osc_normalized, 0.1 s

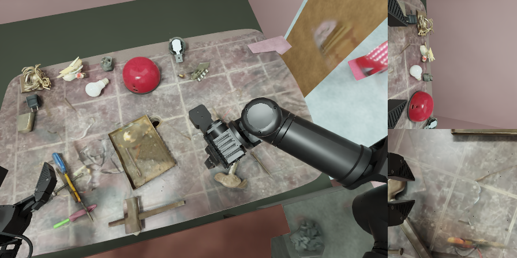R 393 -265 78, 0 0 -100, 33 -94 0, 32. L 481 228 246, 95 -16 -26, -16 -99 2, 108. Camera 275 -156 774, 33 -8 -94, -24 -97 0

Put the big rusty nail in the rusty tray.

[-0.027, -0.083, -0.002, 0.002, 0.001, 0.020, 0.39, 0.000, 0.000, 0.000, 0.000, 0.000, 0.000, -1.00]
